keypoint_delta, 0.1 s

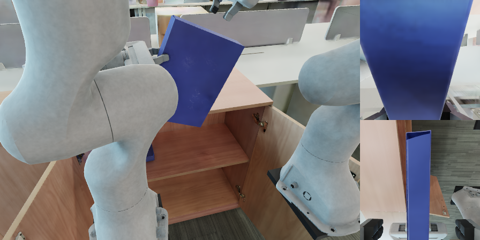R 112 121 658, -49 86 -13, 27 1 -96, 78. L -50 225 622, 95 -12 27, -27 -2 96, 35. Camera 941, 0 59 80, 100 0 0

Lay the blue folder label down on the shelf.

R501501496500499501496497500 L497490495511501461490499529
